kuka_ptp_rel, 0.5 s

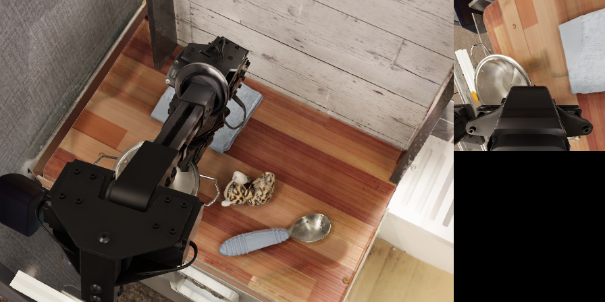R joints 10 22 13 15 77 -69, 284 73 64, -40 14 -91, 86 -29 -42, 8. Camera 26 -118 864, 33 18 -93, 47 -88 0

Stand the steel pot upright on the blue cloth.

PTP_REL {A1 -1.87, A2 1.79, A3 -2.25, A4 2.07, A5 -0.11, A6 3.89}
GRIP(0.0)
